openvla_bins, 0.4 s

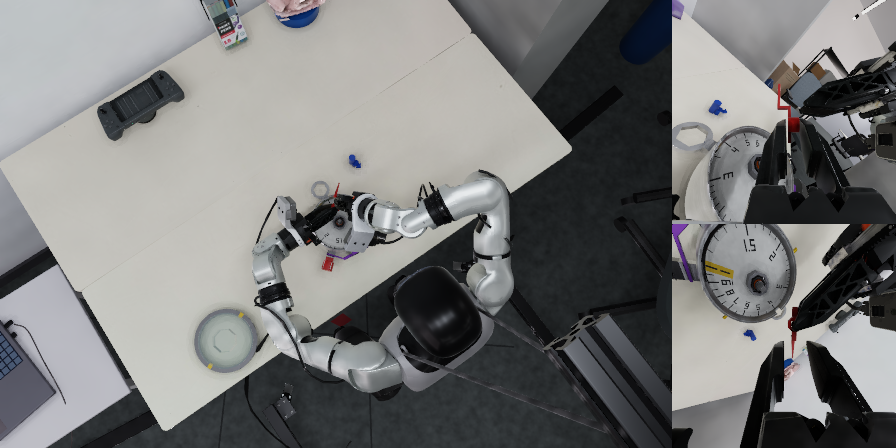R 15 -47 1274, -47 -18 86, -86 -10 -50, 22. L -8 -33 1296, 82 -57 11, 41 43 -81, 12. Camera 1440, -1 -20 -98

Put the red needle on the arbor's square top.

123 126 137 128 128 128 68 128 128 128 128 128 128 1
